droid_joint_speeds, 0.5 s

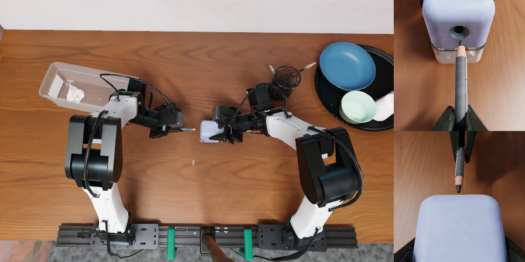R joints 17 111 58 -14 -52 -60, 329 -16 59, 1 83 -56, 100 -3 -2, 57. L joints -4 118 68 -42 52 89, 333 97 49, -6 -78 -63, -100 7 2, 8. Camera 32 43 895, 33 0 -94, 1 -100 1

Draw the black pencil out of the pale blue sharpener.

[0.01, 0.01, 0.01, -0.02, -0.02, -0.03, 0.83, 0.00, 0.00, 0.00, 0.00, 0.00, 0.00, 1.00]
